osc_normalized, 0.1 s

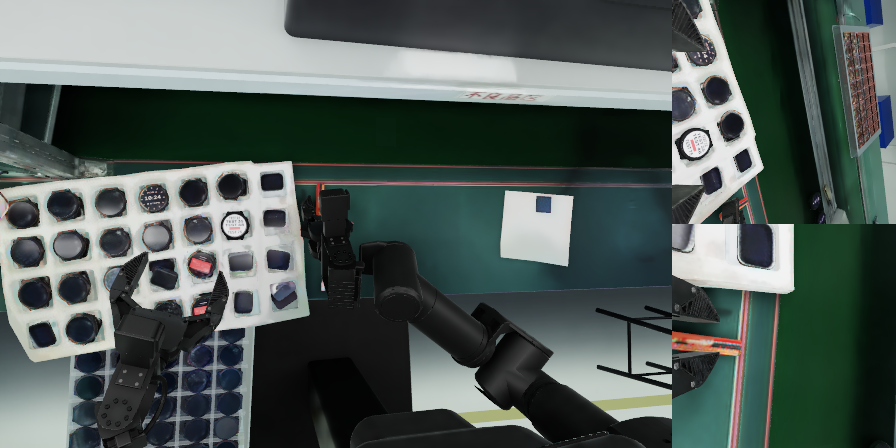R 363 94 21, 56 6 -83, 9 -100 -1, 29. L 265 328 207, 78 -22 -59, -28 -96 -1, 108. Camera 303 212 895, 2 -17 -99, -1 -99 17

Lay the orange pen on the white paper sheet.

[0.001, -0.001, -0.004, -0.004, 0.004, -0.002, 0.97, 0.000, 0.000, 0.000, 0.000, 0.000, 0.000, -1.00]
